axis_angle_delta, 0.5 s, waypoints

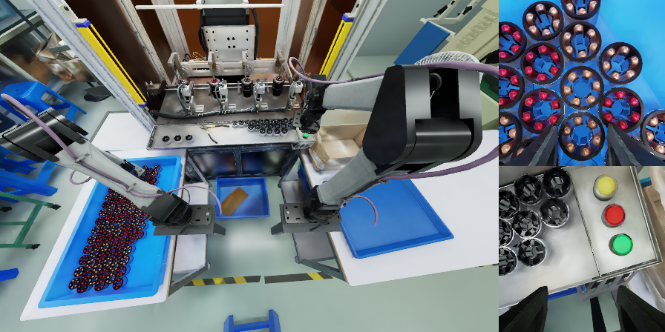R 359 -244 92, 40 -10 -91, -24 -97 0, 52. L 212 581 -95, 24 49 -83, 90 -44 0, 36. Camera -87 0 565, 47 -1 -88, -2 -100 1

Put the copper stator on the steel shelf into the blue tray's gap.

right position: 0.0 0.0 0.0; gripper: 5.2
left position: -0.1 -0.1 -0.1; rotation: -0.71 0.01 0.70 0.7; gripper: 3.4
